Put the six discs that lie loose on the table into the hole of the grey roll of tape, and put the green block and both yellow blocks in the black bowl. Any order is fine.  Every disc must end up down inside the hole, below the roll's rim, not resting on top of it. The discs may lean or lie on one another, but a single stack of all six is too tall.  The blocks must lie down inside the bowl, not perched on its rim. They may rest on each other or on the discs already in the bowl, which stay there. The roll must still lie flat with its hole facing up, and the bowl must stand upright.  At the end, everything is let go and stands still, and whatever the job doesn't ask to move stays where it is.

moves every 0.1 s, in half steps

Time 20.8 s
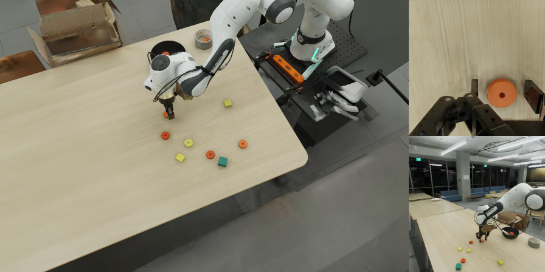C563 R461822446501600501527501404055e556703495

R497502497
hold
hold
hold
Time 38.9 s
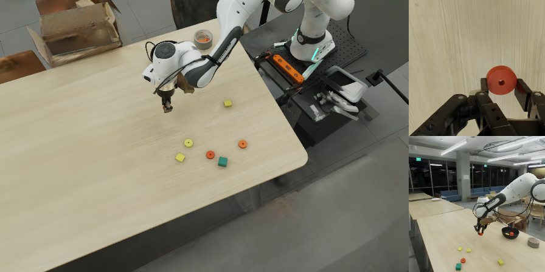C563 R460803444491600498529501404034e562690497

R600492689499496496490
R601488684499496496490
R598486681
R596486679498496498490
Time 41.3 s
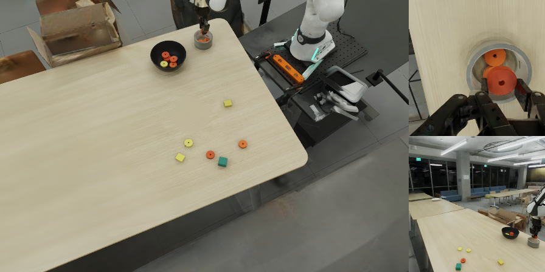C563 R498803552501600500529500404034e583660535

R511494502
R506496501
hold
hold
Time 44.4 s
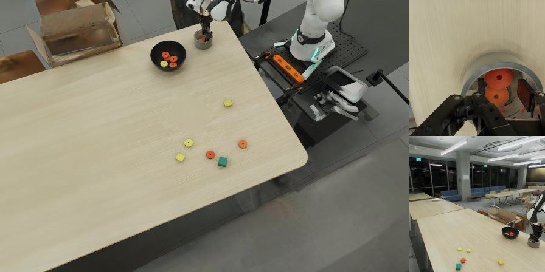C563 R501815552500600500529500404040e576664535

hold
hold
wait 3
R500484500
R500470500
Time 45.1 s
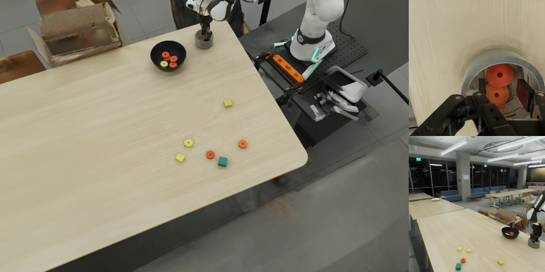C563 R501815552500600500529500404039e576664535

R502450498
R507432494
R507436468
R508446445
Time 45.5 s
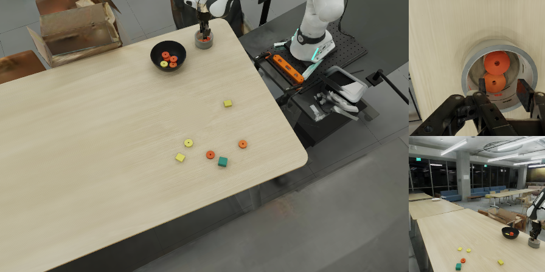C563 R498810550498600499530499405039e579662534

R508462398503502495515
R506478361503502495515
R503486333503502495512
R501488323
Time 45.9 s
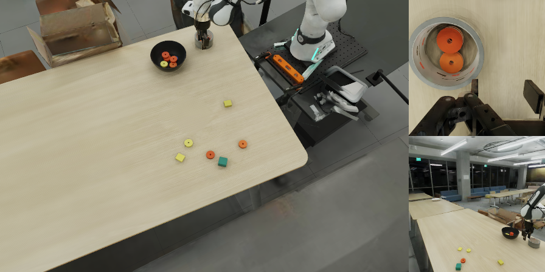C563 R497807533499600498531499405054e581661530

R498488326503504497500
R493488331505504497500
R489494334505506497500
R485498335505506497500
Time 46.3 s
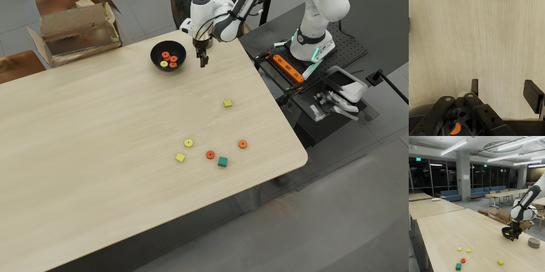C563 R495805501498600497531498405054e581662521

R483506336505506497500
R479510337507504496500
R478516337507504496500
R475520335507504496500
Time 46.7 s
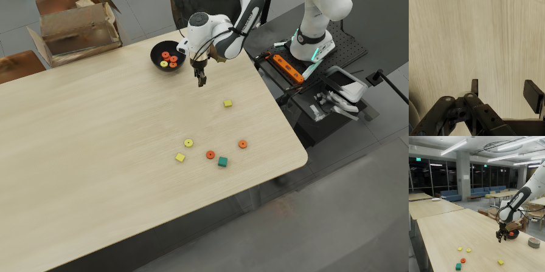C563 R493806474499600496531497405054e578667512

R475524333507506496500
R473526334510506498500
R470528332510506498500
R468528333510504500500
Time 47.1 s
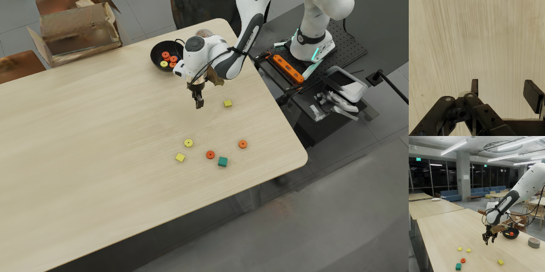C563 R491808447500600496530496405054e573675501

R468526331508504500500
R466524331508504500500
R465520344510504500500
R465518356511506502500
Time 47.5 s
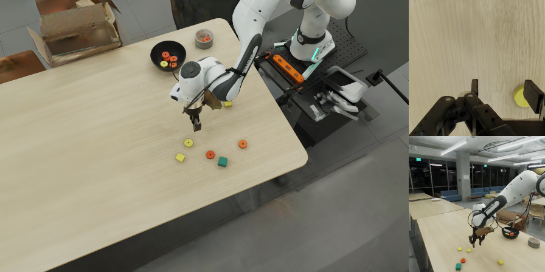C563 R489811425502600496530495405054e569685491

R468514393511506504500
R471510425509504504500
R477506462509504504500
R480502486509504504500
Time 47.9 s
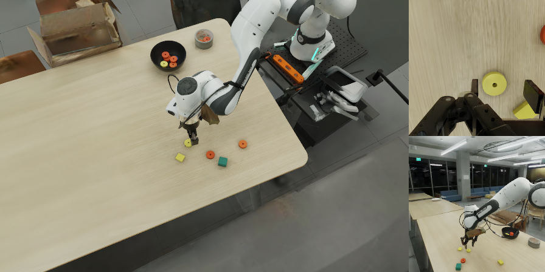C563 R487813409502600496530495405054e567696484

R485498499511504504500
R491496504511504504500
R494494508511504504500
R495494507509504504500
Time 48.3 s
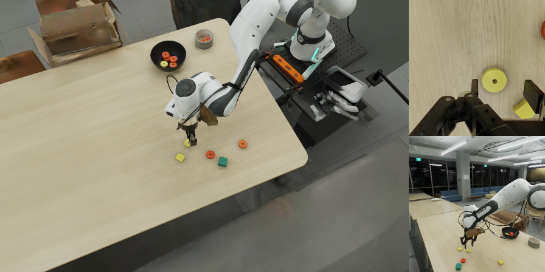C563 R485813409501600497529497404054e566698484

R497496505509504502500
R499498504507502503500
hold
hold
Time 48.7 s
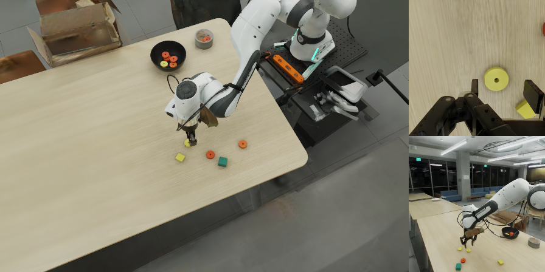C563 R485812409500600500528500404054e567698483

hold
hold
hold
hold
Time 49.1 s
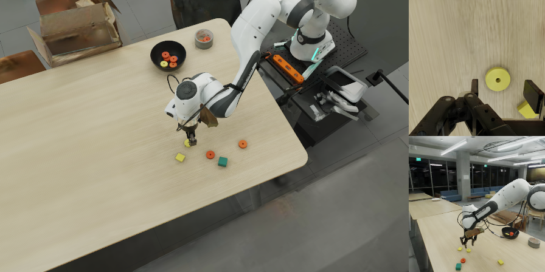C563 R485813410500600501528501404054e567698483

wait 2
R502506498
R503514497
R503528497
R502542498
R499546496
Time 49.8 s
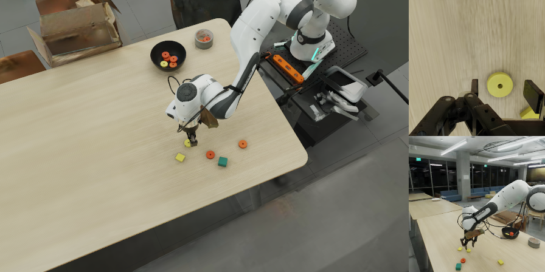C563 R486816410501600502528502404054e567700482

R496546493
R494536491
R494528491
R494516491
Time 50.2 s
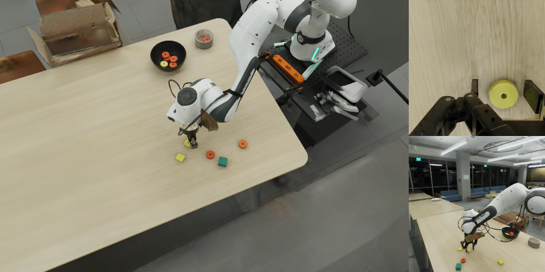C563 R486821411501600502528502404054e566703481

R494508491
R494504491
R494502491
R496502493
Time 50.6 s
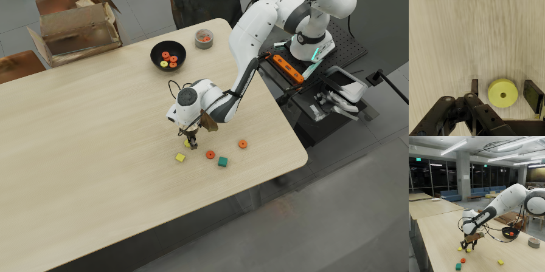C563 R486822410500600501528501404054e565703481

R499502494
R500502498
hold
hold
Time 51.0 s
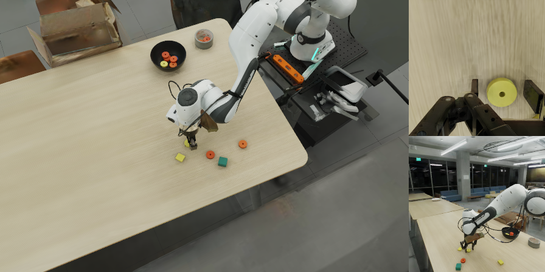C563 R485822409500600501528501404054e565703481

hold
hold
R500500500498500498460
R500500500498500498460
R500500500498500498460
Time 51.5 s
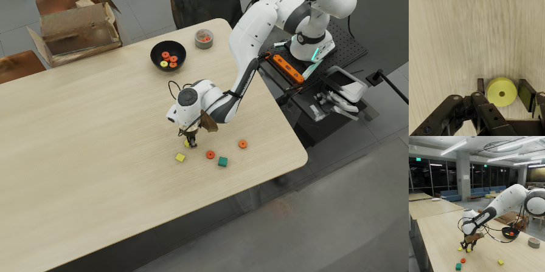C563 R485822409499600501528501404038e565703481

R502500500500500498460
R502500500500500498466
R502500500500500498466
R502500500500500498466
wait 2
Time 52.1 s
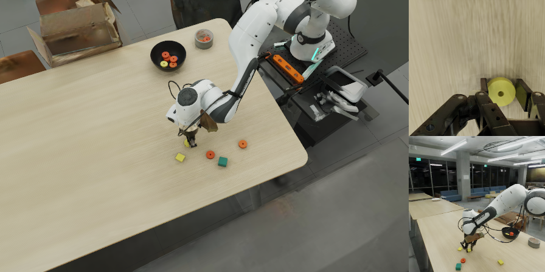C563 R485822409500600500528501404035e565703481

hold
hold
hold
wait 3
R502486502
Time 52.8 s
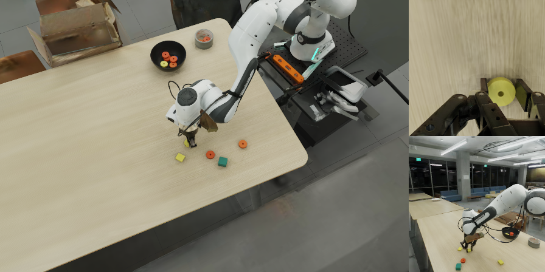C563 R485822409500600500528500404035e565703481

R502472502
R502436508
R504402516
R509388549
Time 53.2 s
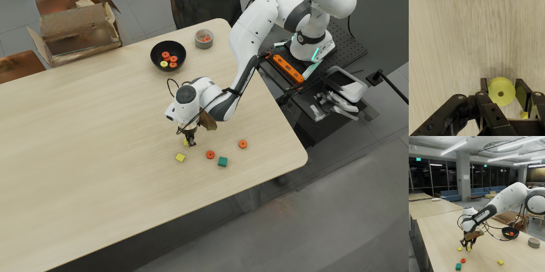C563 R484816409500600500528500404035e566701483

R517388582
R528416633
R538442670
R546466693
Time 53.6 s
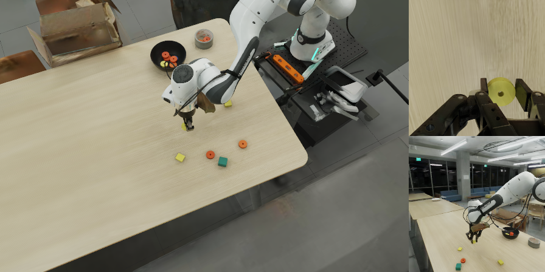C563 R483806421500600501528501404035e568690489

R549478700
R554484701
R555484699
R554482695
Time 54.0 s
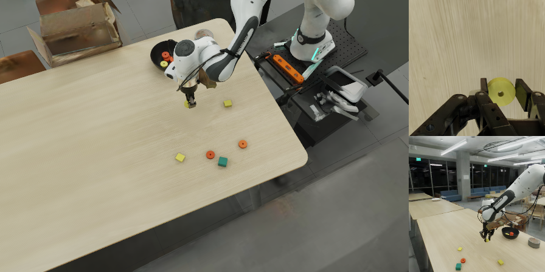C563 R485805452502600501528501404035e571676502

R554480693
R553478691
R553478689497498505490
R550480686497498505490
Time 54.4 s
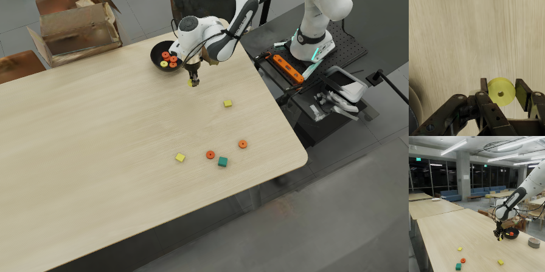C563 R488805480502600502528501404035e575668512

R550482684497498505490
R549482682497498505490
R548482678497498505490
R546482676497498505490
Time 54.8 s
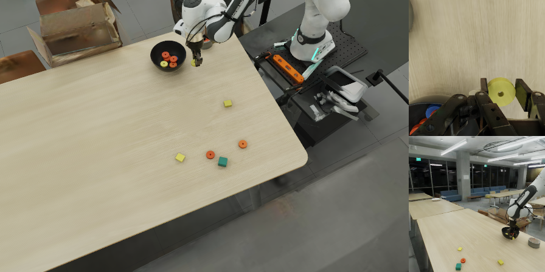C563 R491805507503600501529500404035e578664521

R546484674497498505490
R543484673497498507490
R543486671497500507490
R541486653497500507490
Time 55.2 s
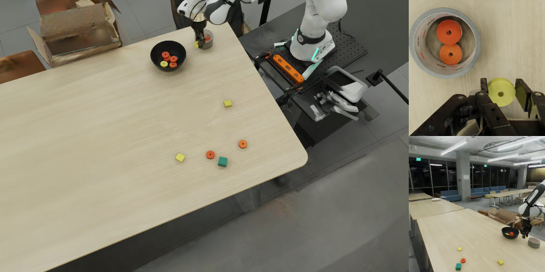C563 R494804535503600501529500404035e581662529

R537486637
R532488597
R527488566
R523488530
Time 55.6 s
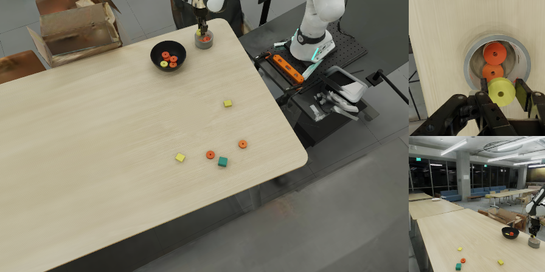C563 R496804551502600500529499404035e581661534

R520490508
R518490500
R518490498
R518490498
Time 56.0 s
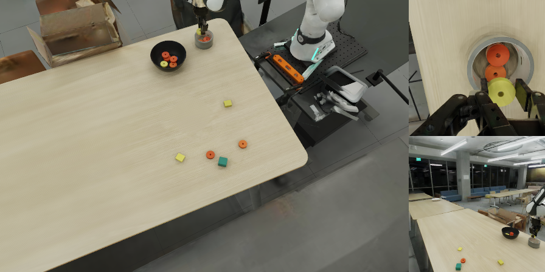C563 R496804552502600500529499404035e582661534

R518490498
R518490498
R516492498
R510494500
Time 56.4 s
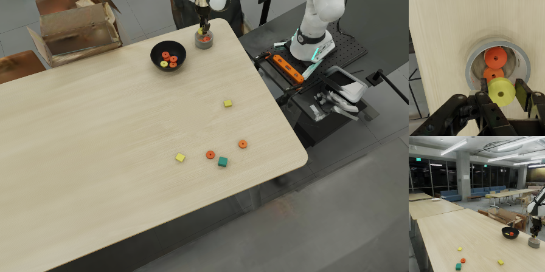C563 R498803552500600500529499404035e584660534

R504498499
hold
R496502499
R496504501
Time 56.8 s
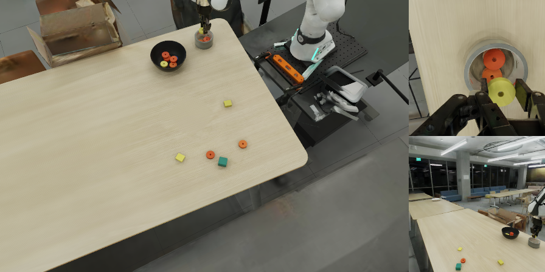C563 R499802552500600499529500404035e585659534

R496504501
R497504503
R497504503
R496504501
R496504501
R496504501
R496512501
R496520501
R496536501
R496550501
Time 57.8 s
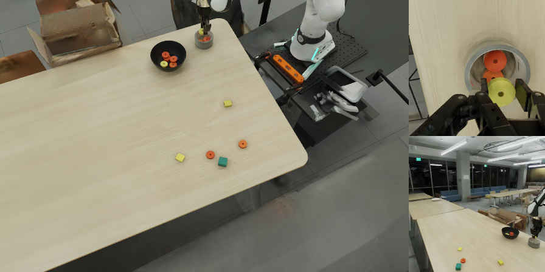C563 R499805552500600500529500404035e583660534

R496558499
R493560497
R488550494
R482540492
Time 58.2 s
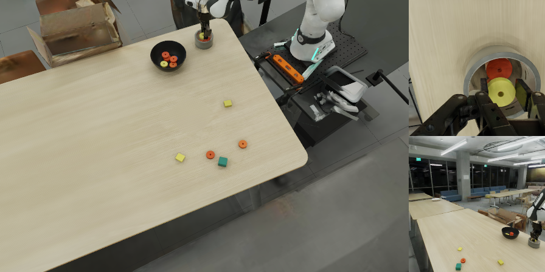C563 R500812552500600500529500404035e578663534

R478526493
R475516491
R478508493
R482504494
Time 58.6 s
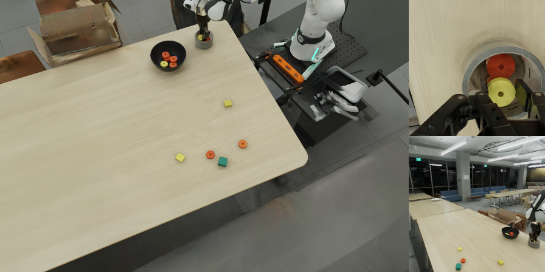C563 R498815552500600500529500404035e575665533

R487504495
R491504496
R493504495
R495502497
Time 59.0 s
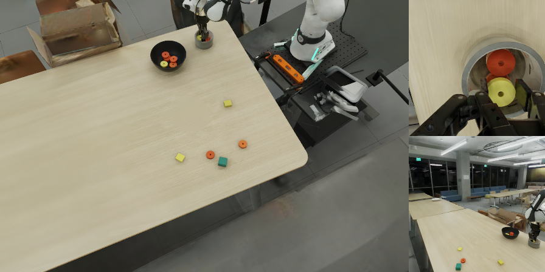C563 R497815551500600500529500404035e574666533

R498502498500500498514
R498502502500500498505
R500500502500500498505
hold
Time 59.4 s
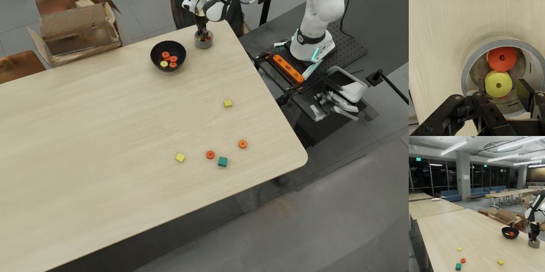C563 R496815551500600500529500404039e574666534

hold
R504498499
hold
hold
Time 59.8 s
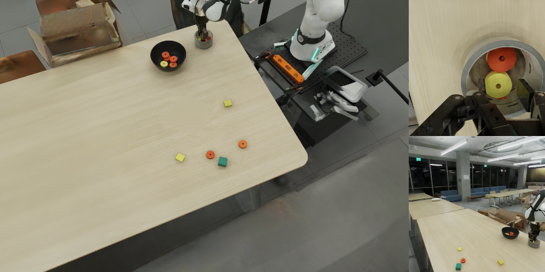C563 R496815551500600500529500404039e574666534

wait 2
R500484500
R500470500
R502450500
R505432497
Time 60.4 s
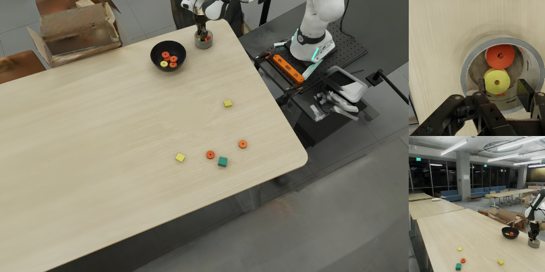C563 R496813551501600499530499405039e575665534

R513438477
R523450456
R540470413502502502515
R556484377504502501515
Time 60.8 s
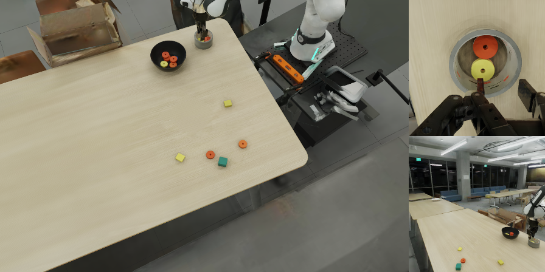C563 R496807544501600499531498405047e580662532

R566490348502502502512
R567490335
R567490335503504503500
R566488339503504505500
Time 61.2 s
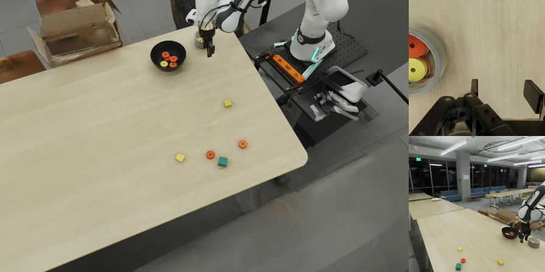C563 R504807518503600499532498405055e585660526

R563488344503504505500
R563490344501504506500
R561492345501504506500
R560494347501504506500
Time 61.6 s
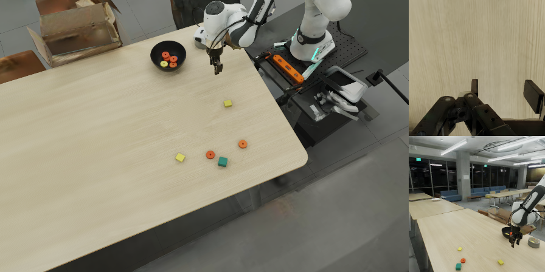C563 R513807493503600500533499406055e589659520

R560498347501506506500
R557502346501506506500
R553508343501504506500
R546514340501504506500
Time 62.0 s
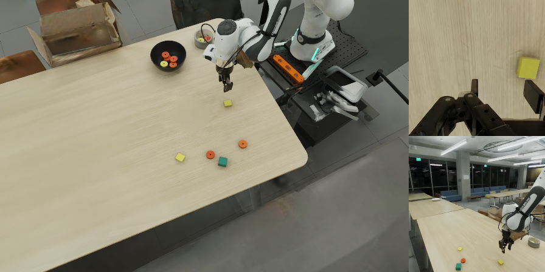C563 R522806468502600500533499406055e591659513

R542522339501504504500
R541530337
R541534335
R541534335
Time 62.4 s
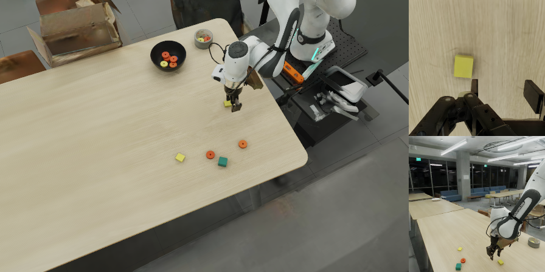C563 R530808444501600499533499406055e590662504

R541532335
R540528333
R535524348
R530522362
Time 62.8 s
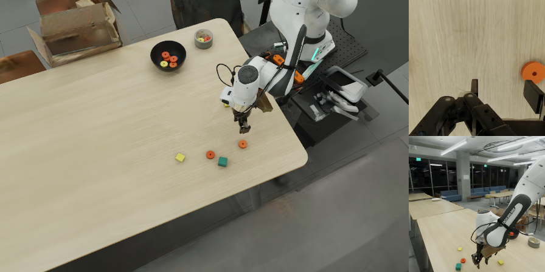C563 R538810420501600499533498406055e589668494

R518520398
R510516426
R501514459
R498512480
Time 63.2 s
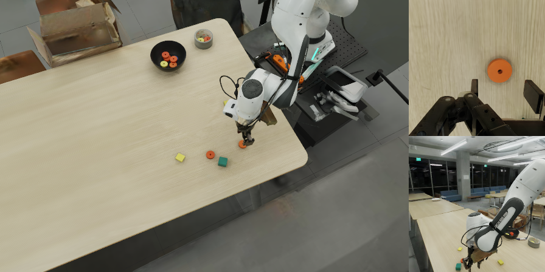C563 R540811409502600499533498406055e588673488

R496510493
R499508496
R500506498
R500506498
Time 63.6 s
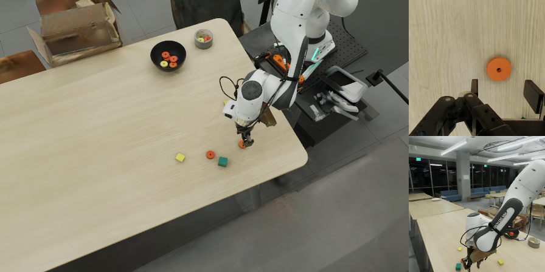C563 R540812408501600499532499405055e587673487

R502506498
R502504498
hold
hold
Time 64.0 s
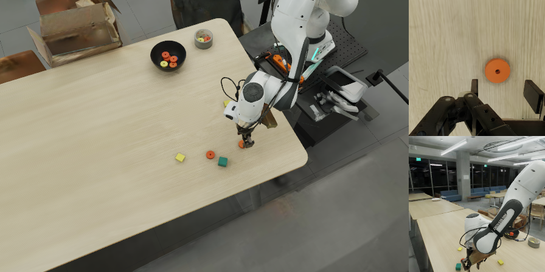C563 R540813408501600500531500405055e588674487

R497500503
hold
hold
hold
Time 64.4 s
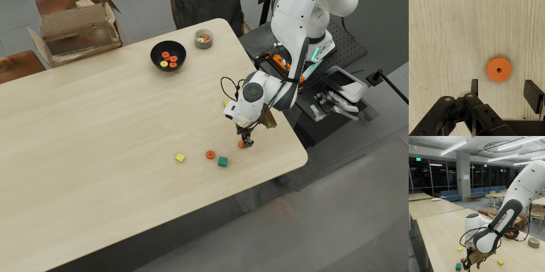C563 R540813408500600500531500405055e588674486

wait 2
R503506497
R505512495
R505528495
R503542495
R499546494
